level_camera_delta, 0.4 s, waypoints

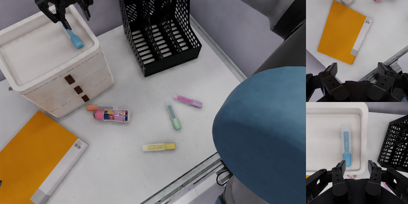R -207 420 404, 0 100 0, 80 0 60, 48. L -349 420 -9, 0 100 -2, 99 0 -14, 85. Camera 744, 1 93 36, 100 -1 0

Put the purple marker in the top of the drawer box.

R634576519500478500499
